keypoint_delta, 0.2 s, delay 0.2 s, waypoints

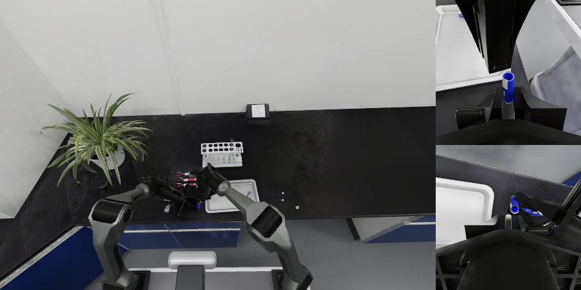R -101 817 362, -20 98 3, -95 -19 -24, 7. L -129 875 350, 74 65 -16, -16 -6 -98, 12. Camera 921, -2 77 63, 100 3 0

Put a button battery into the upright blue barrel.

R494506496496498499504500501 L500501500503499510499498487
